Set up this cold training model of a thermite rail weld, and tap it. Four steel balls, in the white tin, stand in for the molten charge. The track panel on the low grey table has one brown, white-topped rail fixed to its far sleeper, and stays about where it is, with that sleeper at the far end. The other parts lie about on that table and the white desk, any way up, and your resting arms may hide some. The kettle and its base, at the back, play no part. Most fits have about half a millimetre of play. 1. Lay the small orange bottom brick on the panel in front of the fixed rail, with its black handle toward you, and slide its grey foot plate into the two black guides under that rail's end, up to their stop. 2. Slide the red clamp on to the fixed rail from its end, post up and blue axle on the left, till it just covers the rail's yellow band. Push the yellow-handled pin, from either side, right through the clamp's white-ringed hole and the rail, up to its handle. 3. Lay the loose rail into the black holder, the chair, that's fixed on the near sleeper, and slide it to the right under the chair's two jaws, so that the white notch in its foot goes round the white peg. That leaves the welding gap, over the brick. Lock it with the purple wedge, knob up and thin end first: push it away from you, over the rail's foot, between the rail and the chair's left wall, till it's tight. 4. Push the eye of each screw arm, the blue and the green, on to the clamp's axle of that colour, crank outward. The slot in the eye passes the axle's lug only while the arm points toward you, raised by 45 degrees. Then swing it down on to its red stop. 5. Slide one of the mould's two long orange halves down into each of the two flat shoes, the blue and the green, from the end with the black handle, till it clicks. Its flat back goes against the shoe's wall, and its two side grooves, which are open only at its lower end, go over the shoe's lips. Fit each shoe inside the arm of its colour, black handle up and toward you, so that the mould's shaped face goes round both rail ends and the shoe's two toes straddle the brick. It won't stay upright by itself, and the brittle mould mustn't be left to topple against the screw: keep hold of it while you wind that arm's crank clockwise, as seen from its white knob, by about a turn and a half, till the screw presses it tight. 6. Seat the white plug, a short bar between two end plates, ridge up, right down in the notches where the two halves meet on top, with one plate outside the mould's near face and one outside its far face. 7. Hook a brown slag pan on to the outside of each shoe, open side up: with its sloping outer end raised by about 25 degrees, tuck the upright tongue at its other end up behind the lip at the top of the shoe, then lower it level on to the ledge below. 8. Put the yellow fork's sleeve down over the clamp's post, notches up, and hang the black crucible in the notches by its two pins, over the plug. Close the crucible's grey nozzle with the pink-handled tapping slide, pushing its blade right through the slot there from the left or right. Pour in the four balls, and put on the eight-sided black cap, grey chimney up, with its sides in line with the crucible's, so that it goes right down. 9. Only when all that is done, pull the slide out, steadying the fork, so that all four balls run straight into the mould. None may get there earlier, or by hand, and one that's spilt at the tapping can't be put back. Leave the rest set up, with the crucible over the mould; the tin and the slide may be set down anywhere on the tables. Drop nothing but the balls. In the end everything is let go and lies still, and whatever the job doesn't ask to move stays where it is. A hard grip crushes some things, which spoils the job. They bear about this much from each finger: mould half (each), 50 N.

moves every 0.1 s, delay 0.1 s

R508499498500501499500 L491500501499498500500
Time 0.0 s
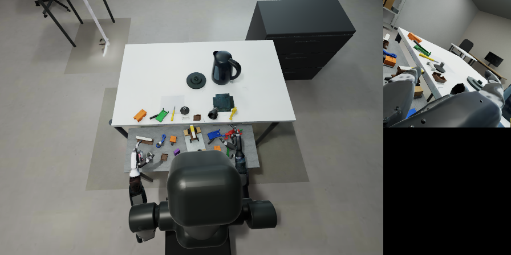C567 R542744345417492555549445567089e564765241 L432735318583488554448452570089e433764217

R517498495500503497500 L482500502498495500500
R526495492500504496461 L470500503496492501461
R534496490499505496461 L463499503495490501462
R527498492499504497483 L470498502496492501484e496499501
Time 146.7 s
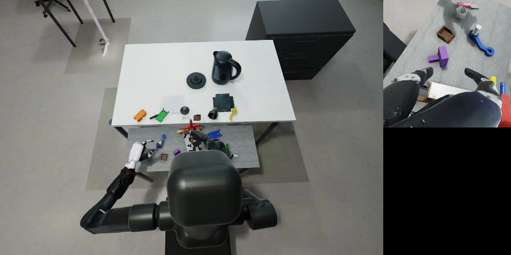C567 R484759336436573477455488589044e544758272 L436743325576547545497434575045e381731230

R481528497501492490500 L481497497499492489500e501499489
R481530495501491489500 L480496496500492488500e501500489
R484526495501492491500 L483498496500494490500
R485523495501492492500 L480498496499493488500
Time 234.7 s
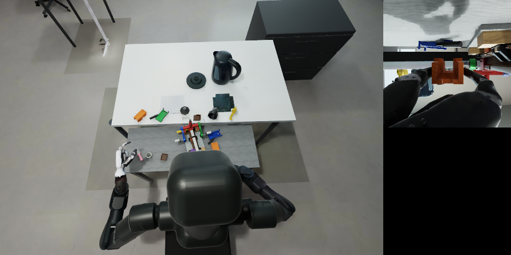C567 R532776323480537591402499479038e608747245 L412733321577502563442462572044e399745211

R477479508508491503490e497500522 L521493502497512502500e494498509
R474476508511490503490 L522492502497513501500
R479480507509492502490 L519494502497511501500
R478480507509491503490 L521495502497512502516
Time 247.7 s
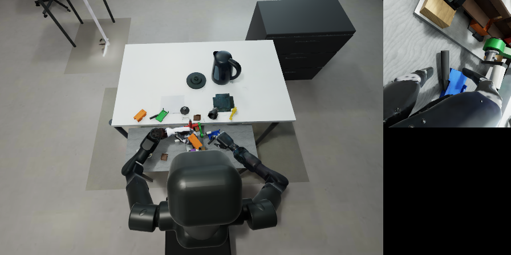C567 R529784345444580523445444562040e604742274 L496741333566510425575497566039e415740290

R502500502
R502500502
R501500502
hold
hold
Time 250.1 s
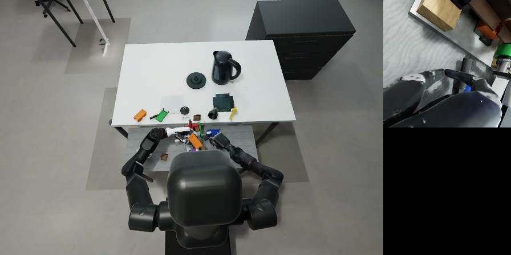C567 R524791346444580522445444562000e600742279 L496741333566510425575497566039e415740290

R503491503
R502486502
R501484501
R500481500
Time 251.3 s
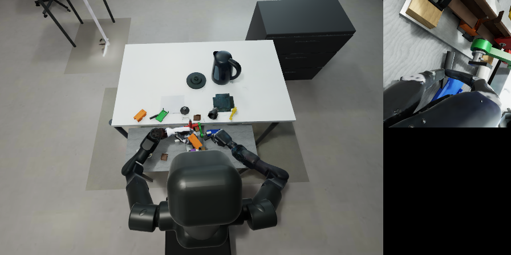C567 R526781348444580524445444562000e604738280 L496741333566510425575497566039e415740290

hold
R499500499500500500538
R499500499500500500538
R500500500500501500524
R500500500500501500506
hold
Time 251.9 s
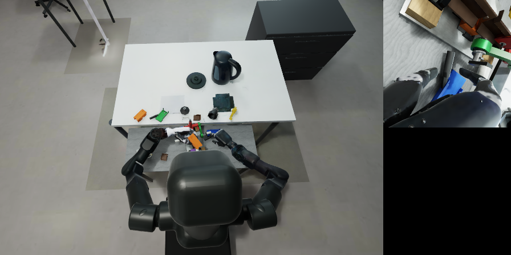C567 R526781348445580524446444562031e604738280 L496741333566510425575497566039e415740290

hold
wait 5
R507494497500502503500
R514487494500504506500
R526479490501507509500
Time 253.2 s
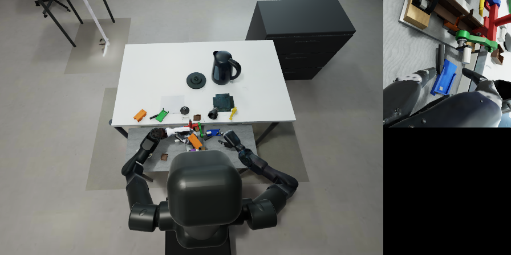C567 R537767345433567533468434568040e613736269 L496741333566510425575497566039e415740290

R534476489500510514500
R534480489499510515500
R534483488499510515500
R535486486499510515500
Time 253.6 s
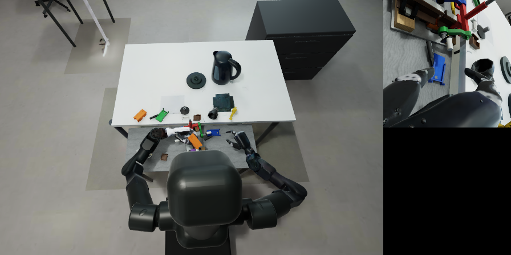C567 R549756343425552542492430571043e619733260 L496741333566510425575497566039e415740290

R535487485499510515500
R523494488499506508500
R523494487499506508500
R527488486500508513500
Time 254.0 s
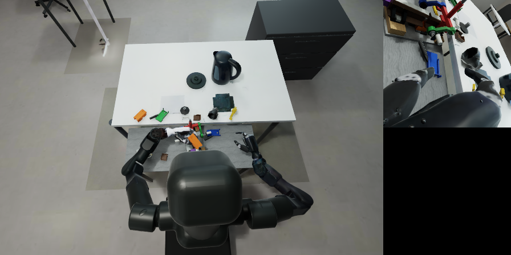C567 R560751340423539550512432572043e623731251 L496741333566510425575497566039e415740290

R521491489501506509500e502499480
R522493488500506509500
R527486487500509513500
R533483486500510515500
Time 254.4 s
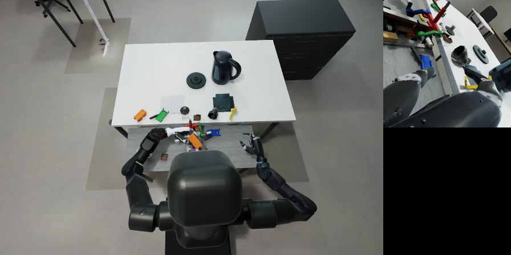C567 R569746337423527558530435570043e624730244 L496741333566510425575497566039e415740290

R534483485500510515500
R530487487501509512500e499499475
R523491489501507508500e496503477
R518495491501505507500
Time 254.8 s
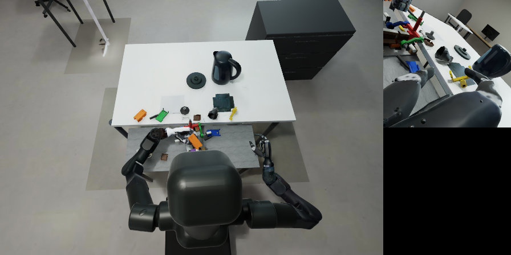C567 R582738334427512568550441564043e626728237 L496741333566510425575497566039e415740290

R513497492500504507500
R509499494500503504500
R507498495501502503500e493507487
R508497496501502503500e490510486
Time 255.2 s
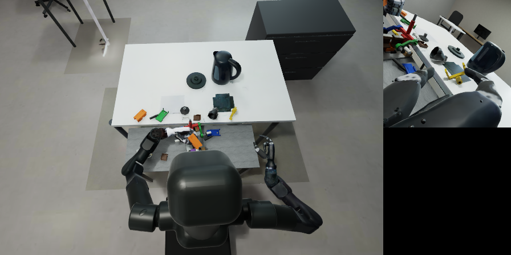C567 R586737332429507571556445562043e625729232 L496741333566510425575497566039e415740290

R508499495500503504500
R508500495500503504500
R507499495501502504500
R507498496501502503500e490509489
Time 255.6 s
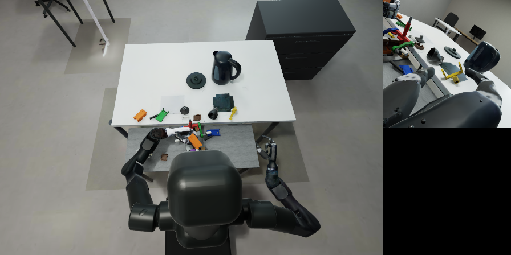C567 R589736330431504572560447560043e623731228 L496741333566510425575497566039e415740290

R505499497e491509490
R503502498
R501503499
R501502499
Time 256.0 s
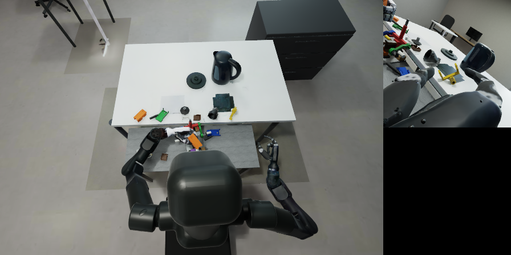C567 R590735330432501574562448558043e621733226 L496741333566510425575497566039e415740290

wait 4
R492505503499498495500
R484511506498495490500
R478516509496493485500
R477517512496493483500e497508512
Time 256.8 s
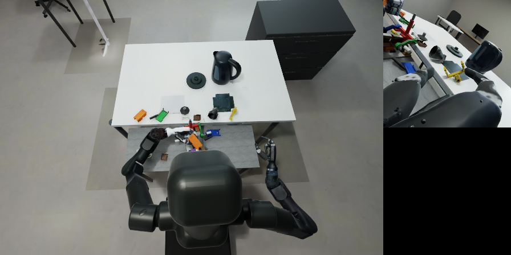C567 R586739330430509571555444562044e620734227 L496741333566510425575497566039e415740290

R476519513496494483500e495509514
R478520514496495484500
R477522516495495484512
R477523517495495483512
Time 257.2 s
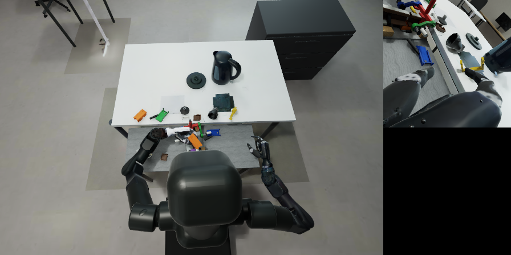C567 R578747333429529564537438569044e620735231 L496741333566510425575497566039e415740290

R485512513498497490508
R485511514498497491500
R482519516496497487500
R484515514497498490500
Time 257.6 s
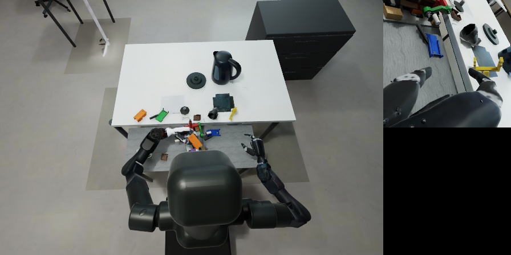C567 R571756338434547558520437575052e619737238 L496741333566510425575497566039e415740290

R482512516496498491500
R479518518494498488500
R480513516496497490500
R478511518496497491500
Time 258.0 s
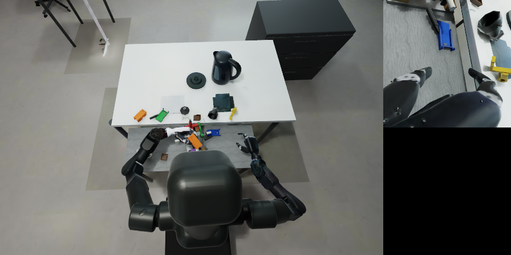C567 R564765343441562552509441580052e616740246 L496741333566510425575497566039e415740290

R477515521494498488500e484513527
R479511519495498491500e482513523
R475508520494498493500
R475513522492499489500
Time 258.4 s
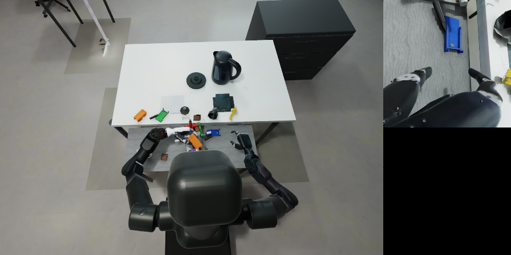C567 R557771347448573545499447585052e611743253 L496741333566510425575497566039e415740290

R478507519495498492500
R476503521495498492500e460525517
R476510523491499488500e441535515
R470513521488503491500
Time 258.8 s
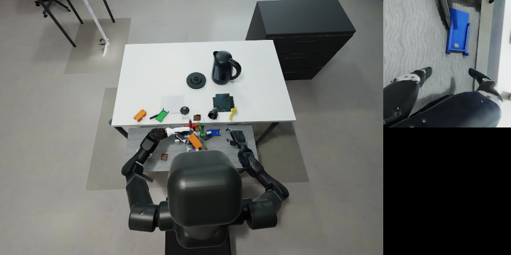C567 R551778354465587535488459590052e602748263 L496741333566510425575497566039e415740290

R464511517489502493500
R474501515494501497500
R480499515494502495500
R487501513493503491500e462505520
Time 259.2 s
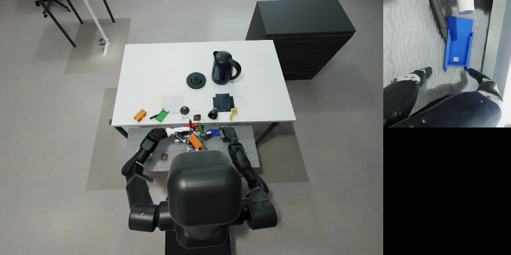C567 R541783358474594523485472595053e584756268 L496741333566510425575497566039e415740290

R485501511494502494500
R481499510494501495500
R488499509494503492500e469499517
R488498509495503493500e468499516
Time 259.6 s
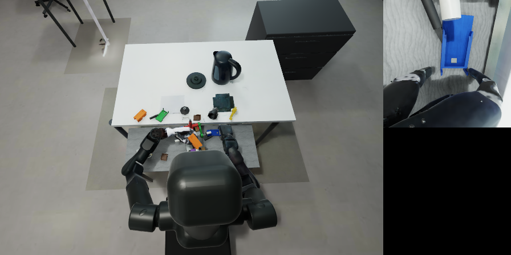C567 R540785361490599513487486598053e572757275 L496741333566510425575497566039e415740290

R486497507497501497500
R487497505495502495500
R492496506494504491500
R489494507494504492500e468494516
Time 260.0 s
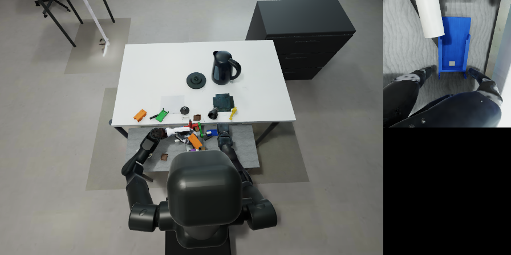C567 R537786363501600506491494599053e563756279 L496741333566510425575497566039e415740290

R488494506497501497500e476496509
R489496504
R496498502
R499499502
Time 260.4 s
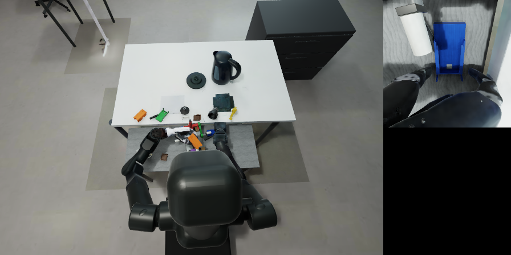C567 R534784364506600502493499600053e556755282 L496741333566510425575497566039e415740290

hold
hold
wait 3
R500506500501501499500
R500513500
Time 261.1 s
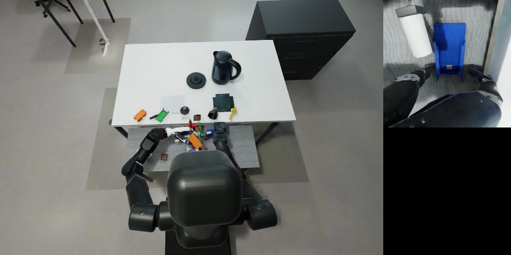C567 R534785364506600502493499600053e556755282 L496741333566510425575497566039e415740290

R500517499
R501520499498500500500e481504492
R501522499497500500500e478503492
R498524499496501502500
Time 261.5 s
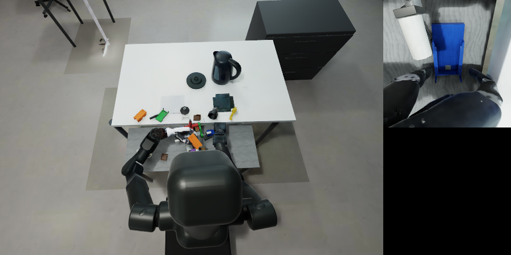C567 R534785364507600505493495600053e553756280 L496741333566510425575497566039e415740290

R498522499496500501500
R500521500496499500500
R501519501496499499460e483499499
R501519501496499499460e480499499
